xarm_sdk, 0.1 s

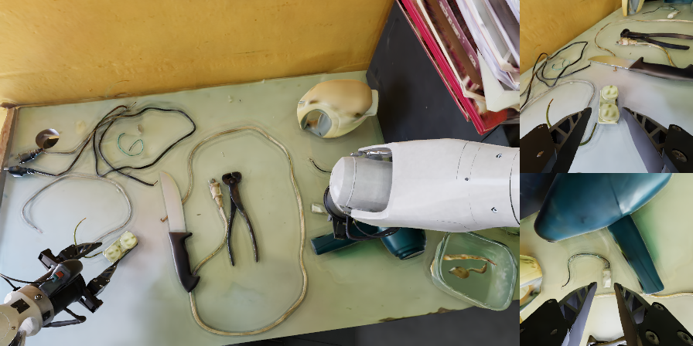R 370 -152 77, 21 1 -98, -97 9 -21, 29. L 223 316 49, 66 -31 -69, -59 -78 -21, 48. Camera 112 -20 799, 40 4 -91, 9 -100 0
right.set_servo_cartesian([370.2, -152.4, 77.4, -167.9, 2.0, -95.1])
right.set_gripper_position(300)
left.set_servo_cartesian([223.3, 316.3, 48.7, -162.8, -43.9, -49.0])
left.set_gripper_position(499)

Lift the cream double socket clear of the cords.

right.set_servo_cartesian([370.2, -152.2, 77.4, -167.9, 2.0, -95.1])
right.set_gripper_position(308)
left.set_servo_cartesian([229.1, 314.4, 31.7, -162.8, -43.8, -48.6])
left.set_gripper_position(511)
